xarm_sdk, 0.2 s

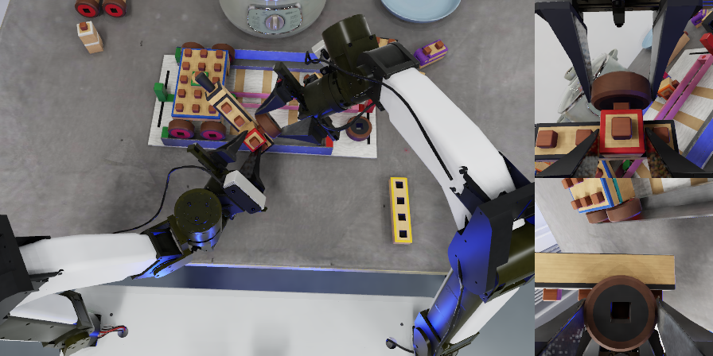R 332 -17 171, -7 77 -64, -35 -62 -71, 51. L 299 17 158, 92 -38 -14, -36 -61 -70, 31. Camera -2 -28 795, 35 2 -94, 3 -100 -1
right.set_servo_cartesian([332.5, -17.4, 171.4, -132.0, 18.1, -10.5])
right.set_gripper_position(491)
left.set_servo_cartesian([299.4, 16.8, 158.0, -100.9, -44.1, -104.7])
left.set_gripper_position(301)

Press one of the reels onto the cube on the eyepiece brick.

right.set_servo_cartesian([332.7, -15.7, 168.6, -132.1, 18.5, -10.6])
right.set_gripper_position(98)
left.set_servo_cartesian([299.5, 17.1, 158.1, -100.9, -44.1, -104.7])
left.set_gripper_position(0)
